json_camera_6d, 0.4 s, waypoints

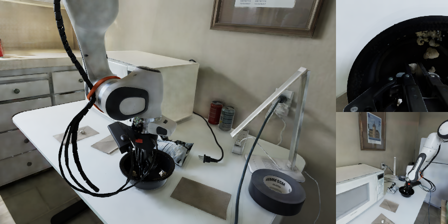R -79 203 687, -8 93 36, -46 -36 81, 15. Camera 471, 8 -93 -37
{"arm": {"position": [-0.079, 0.203, 0.687], "rotation": [-0.885, 0.105, -0.453, -0.459, -0.355, 0.814], "gripper": 0.015}}

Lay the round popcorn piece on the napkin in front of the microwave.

{"arm": {"position": [-0.072, 0.121, 0.658], "rotation": [-0.885, 0.104, -0.455, -0.460, -0.355, 0.814], "gripper": 0.014}}
